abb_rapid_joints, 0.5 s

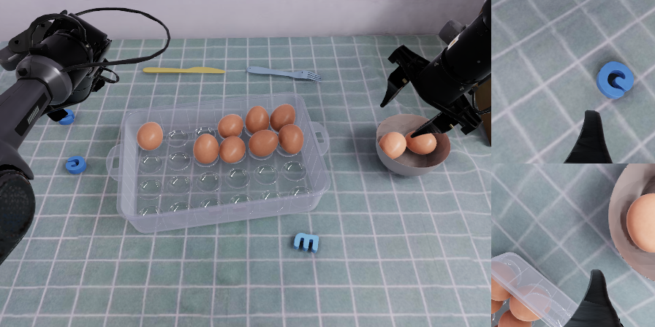R joints 8 115 -101 14 61 50, 469 -183 111, 25 22 -94, -69 -65 -33, 56. L joints -8 129 -117 39 62 -73, 553 362 72, 38 47 -80, 81 -59 4, 55. Camera 48 48 543, 61 1 -79, 0 -100 -2
T_ROB_R: MoveAbsJ [8.1,114.9,-100.7,14.5,61.4,49.7], vmax, fine, tool0;
T_ROB_R: g_MoveTo 56.5;
T_ROB_L: MoveAbsJ [-7.8,129.1,-117.3,38.6,62.2,-72.7], vmax, fine, tool0;
T_ROB_L: g_MoveTo 54.7;

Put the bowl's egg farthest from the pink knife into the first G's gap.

T_ROB_R: MoveAbsJ [-1.7,112.0,-95.4,23.7,63.3,76.4], vmax, fine, tool0;
T_ROB_R: g_MoveTo 56.0;
T_ROB_L: g_MoveTo 54.6;
